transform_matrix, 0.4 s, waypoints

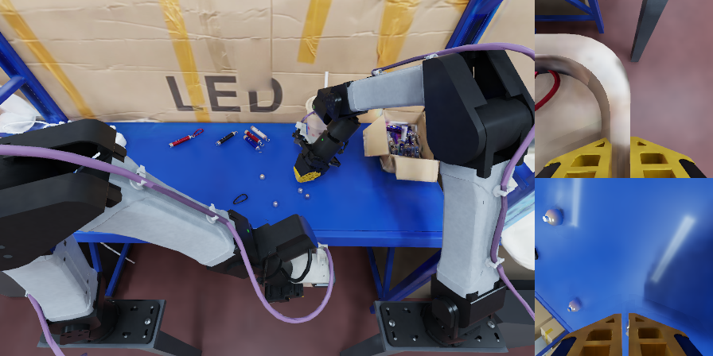R 327 -79 28, -22 53 -82, 29 -77 -57, 0. L 79 -62 -28, -2 -48 -88, -100 1 2, 5. Camera -89 -7 542, 63 2 -78, 1 -100 -2
right matrix: 0.932 0.289 -0.219 0.327 0.362 -0.770 0.526 -0.079 -0.016 -0.570 -0.822 0.028; gripper: 0.000
left matrix: 0.001 -1.000 -0.021 0.079 -0.878 0.009 -0.478 -0.062 0.478 0.019 -0.878 -0.028; gripper: 0.005

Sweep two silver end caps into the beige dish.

right matrix: 0.990 0.093 -0.102 0.337 0.137 -0.737 0.662 -0.073 -0.014 -0.669 -0.743 0.021
left matrix: 0.002 -1.000 -0.020 0.078 -0.878 0.007 -0.478 -0.062 0.478 0.018 -0.878 -0.028; gripper: 0.000
